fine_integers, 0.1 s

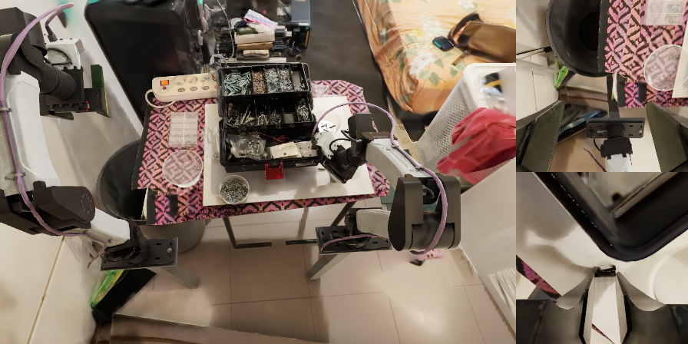R 194 -285 9, 24 34 -91, 79 -61 -1, 22. L 269 352 287, 46 -1 -89, -1 -100 1, 87. Camera -199 -20 836, 46 -3 -89, -7 -100 -1
19364,-28508,912,-25968,-12684,-5528,2156,26946,35210,28704,30432,-83,7445,8700

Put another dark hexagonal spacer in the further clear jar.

19461,-28563,5424,-25923,-12736,-5570,0,26929,35204,28718,30431,-82,7448,8700
